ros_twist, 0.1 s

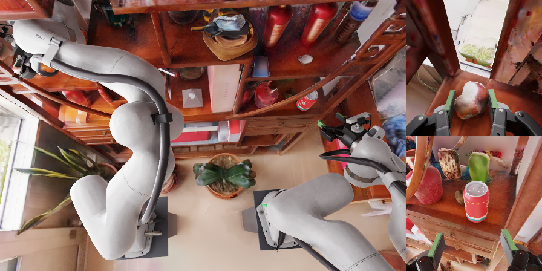R 338 -530 139, 83 30 -47, 34 -94 0, 83. L 501 628 357, -28 74 -62, 93 36 1, 50. Camera -38 1 1122, 32 -1 -95, -6 -100 -1

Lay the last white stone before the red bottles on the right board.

right_twist: {linear: {x: 0.000, y: 0.000, z: 0.000}, angular: {x: 0.00, y: 0.00, z: 0.00}}
right_gripper: {position: 0.082}
left_twist: {linear: {x: 0.000, y: -0.001, z: 0.047}, angular: {x: 0.00, y: 0.00, z: 0.00}}
left_gripper: {position: 0.011}
